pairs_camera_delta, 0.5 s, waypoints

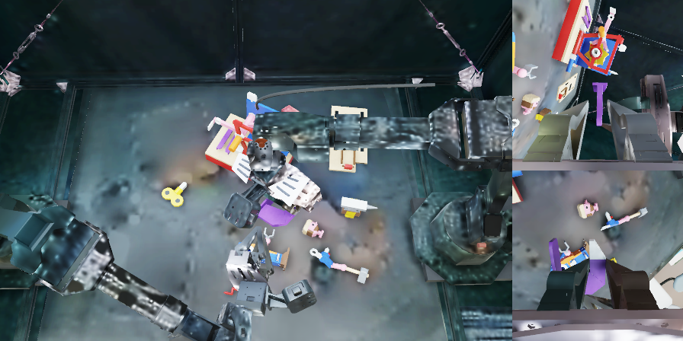R 64 69 846, 24 62 74, 71 41 -58, 19. L 8 121 838, 24 -78 59, -26 -63 -73, 22. Camera 961, 1 -45 -89

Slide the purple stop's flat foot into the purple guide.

R: position x=+0 y=+0 z=+0 rotation rx=+0.0 ry=+0.1 rz=+0.0 grip=-19 | L: position x=+7 y=-35 z=+23 rotation rx=+0.9 ry=-1.3 rz=+0.7 grip=+1
